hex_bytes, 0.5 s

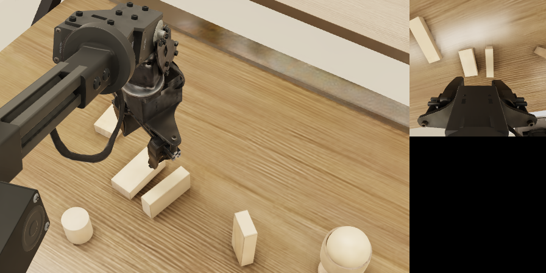R -60 475 370, -4 99 9, 64 10 -76, 39. Camera 576, 0 79 62, 100 0 0

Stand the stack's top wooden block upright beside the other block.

84A72484670C3F16BA373
